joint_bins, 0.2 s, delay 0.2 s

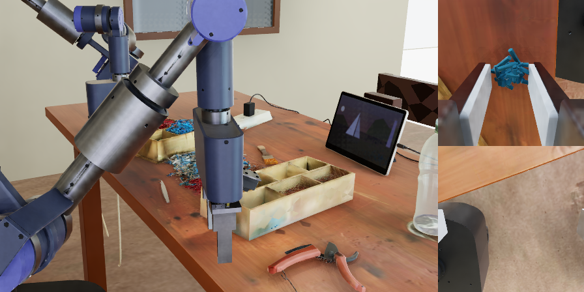R joints 119 -68 -67 -105 13 139 -4, 425 -480 111, 3 1 -100, -2 -100 -1, 90. L joints 40 79 -19 -110 -54 108 -26, 289 127 54, 0 0 -100, -97 -24 0, 25. Camera 312 -1129 452, 16 94 -30, 99 -17 1

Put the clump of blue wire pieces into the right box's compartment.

128 128 128 128 128 128 128 254 128 128 127 127 127 130 127 60
